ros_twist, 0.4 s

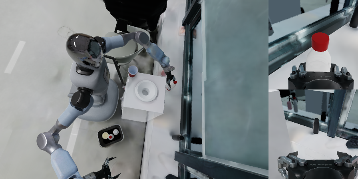R 300 -578 769, 74 38 -56, 47 -88 3, 103. L 736 190 506, 55 -54 -64, -70 -71 0, 59. Camera 269 -379 1860, 5 32 -95, 98 15 10

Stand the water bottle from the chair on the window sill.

right_twist: {linear: {x: 0.000, y: 0.000, z: 0.000}, angular: {x: 0.00, y: 0.00, z: 0.00}}
right_gripper: {position: 0.103}
left_twist: {linear: {x: 0.000, y: 0.000, z: -0.002}, angular: {x: 0.00, y: 0.00, z: 0.00}}
left_gripper: {position: 0.019}
